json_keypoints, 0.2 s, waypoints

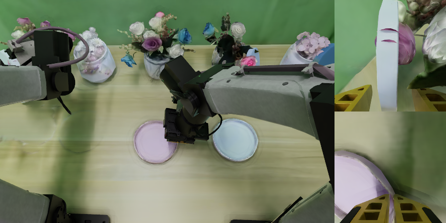R 220 -13 15, -2 26 -97, -1 -97 -26, 3. L 331 376 87, 33 80 -51, 72 -56 -41, 43. Camera -5 -4 575, 47 3 -88, 3 -100 -1
{"right": {"points": [222.2, -43.2, 130.9, 220.2, -1.7, 17.8, 220.0, -23.5, 12.0]}, "left": {"points": [291.1, 280.0, 147.6, 353.5, 357.9, 73.8, 307.9, 393.2, 99.5]}}

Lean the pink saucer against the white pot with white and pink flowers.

{"right": {"points": [222.5, -43.7, 136.2, 220.5, -3.9, 22.5, 220.4, -23.3, 17.5]}, "left": {"points": [291.8, 277.2, 151.9, 354.1, 355.2, 78.0, 307.9, 390.6, 103.9]}}
